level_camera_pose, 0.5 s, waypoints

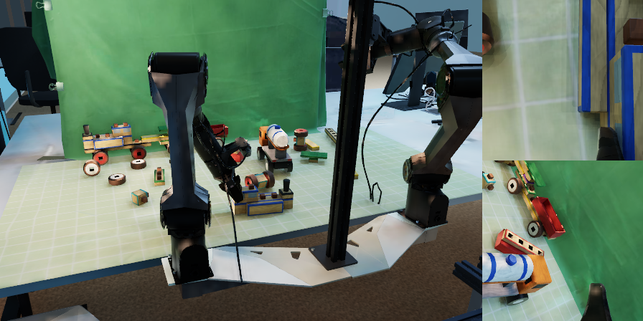R 288 118 1105, -77 30 57, 21 -72 66, 51. L -8 443 911, 48 87 10, 22 0 -98, 31. Camera 499, 0 36 93, 100 0 0
R572529526423530557521428566051 L498611478548587510522500402031

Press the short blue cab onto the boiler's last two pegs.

R572529526423530557521428566052 L498608478549586510520500402019
